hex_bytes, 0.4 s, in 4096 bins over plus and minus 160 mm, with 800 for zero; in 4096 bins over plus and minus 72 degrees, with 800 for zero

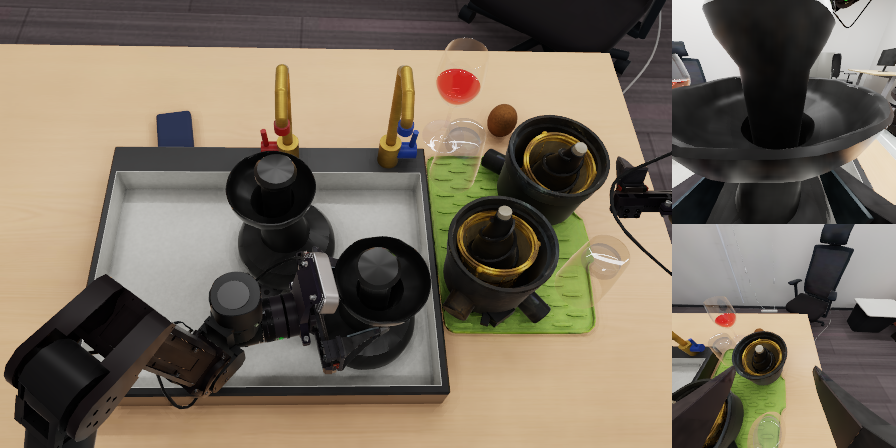R 418 604 439, -2 41 91, 100 0 2, 86. L 68 753 320, 97 4 24, 24 0 -97, 87. Camera 853, 3 87 50, 100 -3 0

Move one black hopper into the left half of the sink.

8008008008008008000007FE8088007F6804804B4D
